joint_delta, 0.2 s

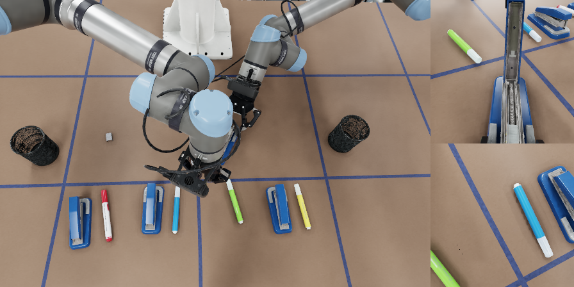R joints 39 -23 53 -83 111 86, 626 3 100, 8 -4 -100, -46 -89 0, 18. L joints -15 -115 -86 -142 -64 -52, 441 98 20, 63 -32 -70, -45 -89 0, 56. Camera 852 -10 807, -42 6 -91, 5 100 5

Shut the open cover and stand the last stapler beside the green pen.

R482491544472500512486 L500501501502500500460
